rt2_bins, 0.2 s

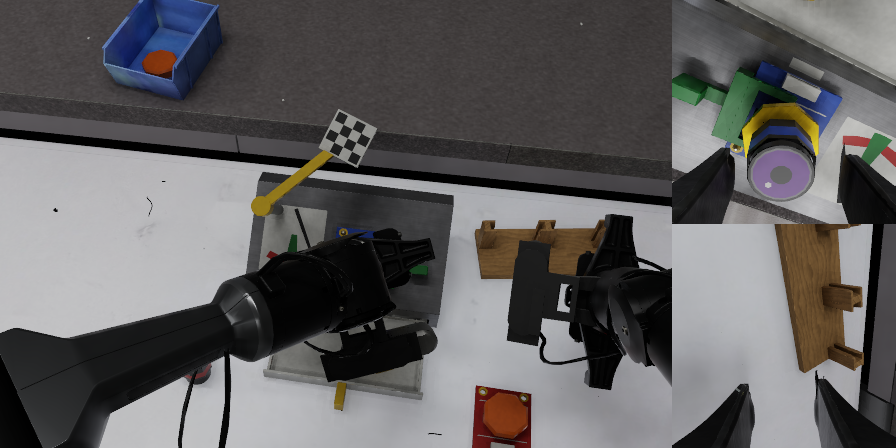R 429 -232 112, 57 1 -82, 82 2 57, 31. L 417 7 117, 57 4 -82, -34 92 -19, 55. Camera 18 -46 758, 57 10 -81, 18 -98 0

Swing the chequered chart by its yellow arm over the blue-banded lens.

0 128 128 128 128 128 128 179 124 126 140 123 125 132 113
